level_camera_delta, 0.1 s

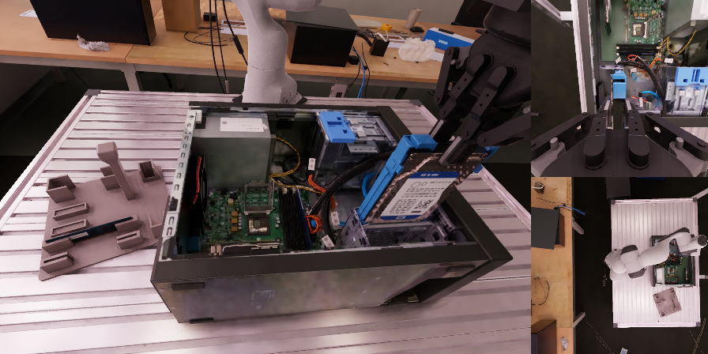R 221 157 220, 0 100 -1, -10 1 100, 21. Camera 445, 6 72 69, 100 -9 0

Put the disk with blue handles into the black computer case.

R502511499500500500479
